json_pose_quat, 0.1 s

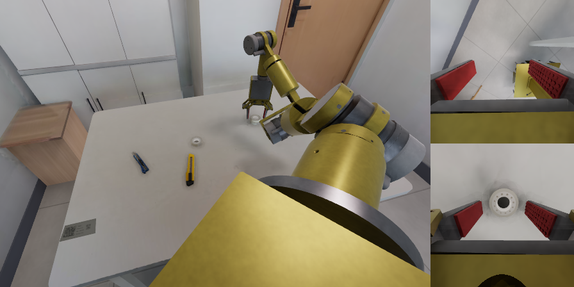R 341 -790 33, 0 0 -100, -86 -51 0, 70. L 411 426 67, 0 -2 -100, -1 -100 2, 83. Base. Head -54 46. Camera 36 -52 644, 42 -56 -71, -81 -59 0
{"right": {"position": [0.341, -0.790, 0.033], "rotation": [0.000, -0.870, 0.493, 0.000], "gripper": 0.070}, "left": {"position": [0.411, 0.426, 0.067], "rotation": [0.011, 1.000, -0.004, -0.001], "gripper": 0.083}, "base": [0.000, 0.000, 0.000], "head": [-0.938, 0.797]}

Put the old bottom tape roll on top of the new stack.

{"right": {"position": [0.349, -0.773, 0.051], "rotation": [-0.003, -0.876, 0.483, 0.001], "gripper": 0.071}, "left": {"position": [0.411, 0.425, 0.067], "rotation": [0.011, 1.000, -0.004, 0.000]}, "base": [0.000, 0.000, -0.001], "head": [-0.937, 0.798]}
